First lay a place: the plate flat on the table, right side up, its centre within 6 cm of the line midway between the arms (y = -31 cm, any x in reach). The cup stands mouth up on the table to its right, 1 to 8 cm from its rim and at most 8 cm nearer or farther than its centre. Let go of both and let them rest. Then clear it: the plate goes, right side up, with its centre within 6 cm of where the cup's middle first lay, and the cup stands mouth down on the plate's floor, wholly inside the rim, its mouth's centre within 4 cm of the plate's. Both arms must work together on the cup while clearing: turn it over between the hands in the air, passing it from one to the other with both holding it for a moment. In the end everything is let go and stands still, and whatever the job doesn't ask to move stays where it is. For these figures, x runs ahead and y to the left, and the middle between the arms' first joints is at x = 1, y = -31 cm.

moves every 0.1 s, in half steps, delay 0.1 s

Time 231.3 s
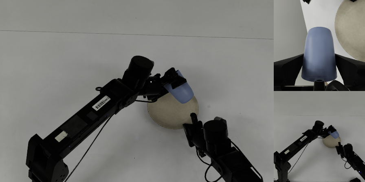C559 R545712342466561571474421555005 L538681364584544532452587507067

R576510496496524499496 L544524508477490484490
R575508497499524499496 L541522508477490484490
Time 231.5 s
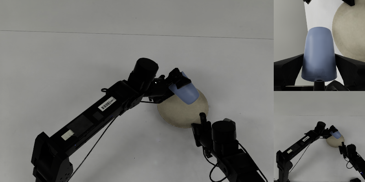C559 R552712342472561574479421558005 L542683364585542530456590499067

R575508497499522499496 L544518508477490484490
R575508497497522500496 L544518508477490484490
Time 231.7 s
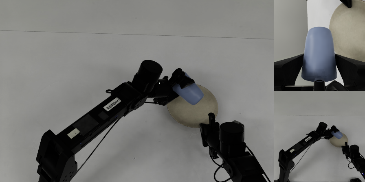C559 R560712342478561576484421559005 L546685365586540530460591491067

R573508496496522499496 L544520508477490484490
R571508496496522499496 L544524508477490484490
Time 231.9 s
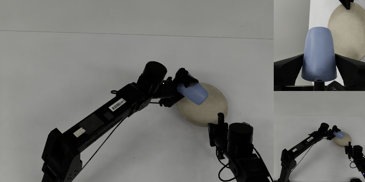C559 R567712342484561577489421560005 L550687365588538529465592483067

R572506498497522500496 L544522508477490484490
R572506498497520500496 L544522508478490486490
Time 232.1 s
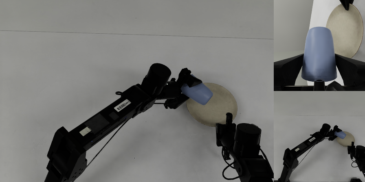C559 R574713343490562578493421561005 L554689366589536529470592475067

R572506498497520500496 L543522506478490486490
R566516498494516500496 L543524506477488484490
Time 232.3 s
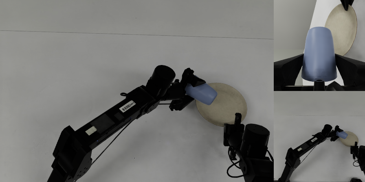C559 R582713342496562579498421562005 L558691366589535529475591468067

R562522500493514499496 L544524508477488484490
R552532502489508498496 L544522508477490484490
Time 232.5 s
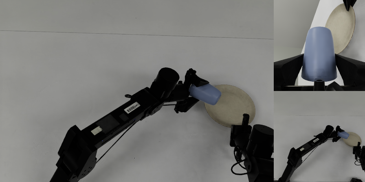C559 R589715342501564577502423564005 L562693367590532529481590460067

R545538503487502499496 L541522508477490484490
R533534503489498501496 L537522507479490487490
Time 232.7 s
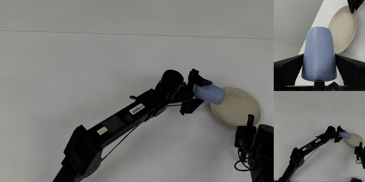C559 R594719342503567574504426567005 L566695367591530530486587453067

R524526500489498501496 L533520505482492490490
R515526495489500501496 L523516504488494492490
